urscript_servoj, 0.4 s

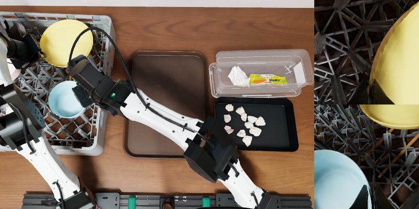R joints 57 131 114 -27 1 18, 346 268 148, 40 60 -69, 67 -71 -23, 6. L joints 27 132 120 -66 23 -8, 474 425 114, 36 -24 -90, 48 -78 40, 4. Camera 26 34 896, 33 0 -94, 1 -100 0
servoj([1.0016, 2.2915, 1.9922, -0.4636, 0.0110, 0.3161]) # right
rq_move(238) # right
servoj([0.4707, 2.2995, 2.0891, -1.1477, 0.4032, -0.1458]) # left
rq_move(244) # left

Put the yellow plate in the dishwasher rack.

servoj([1.0020, 2.2857, 1.9561, -0.4553, 0.0131, 0.3148]) # right
rq_move(187) # right
servoj([0.4703, 2.2781, 2.0564, -1.1403, 0.3927, -0.1437]) # left
rq_move(189) # left
